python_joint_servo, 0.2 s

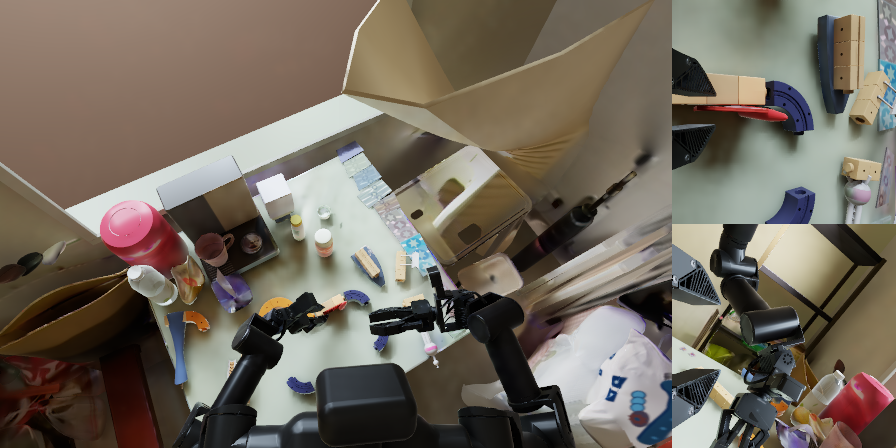R joints -3 -39 6 -118 -56 65 61, 290 -56 334, -13 98 -15, 63 -3 -77, 57. L joints 2 27 -23 -107 -13 37 -47, 378 91 71, 29 -57 -77, -89 -46 1, 25. Camera 64 28 1450, 42 1 -91, 0 -100 -1
right.servo_j([-0.052, -0.674, 0.104, -2.051, -0.972, 1.139, 1.060])
right.gripper.move(0.057)
left.servo_j([0.039, 0.465, -0.393, -1.862, -0.218, 0.653, -0.813])
left.gripper.move(0.025)

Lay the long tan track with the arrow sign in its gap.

left.servo_j([0.095, 0.523, -0.334, -1.980, -0.197, 0.698, -0.849])
left.gripper.move(0.065)
